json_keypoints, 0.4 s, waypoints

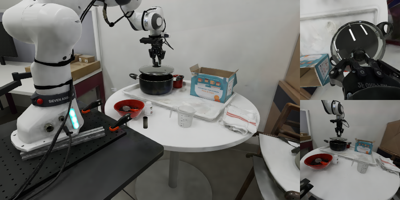R 748 193 200, 1 0 -100, 4 100 0, 45. Camera -217 -611 482, 68 61 -40, 67 -74 0
{"arm": {"points": [746.9, 193.2, 319.8, 747.1, 160.7, 199.7, 749.8, 226.1, 199.9]}}

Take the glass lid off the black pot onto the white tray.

{"arm": {"points": [714.8, 49.0, 323.0, 713.8, 35.7, 203.0, 714.7, 61.3, 202.9]}}
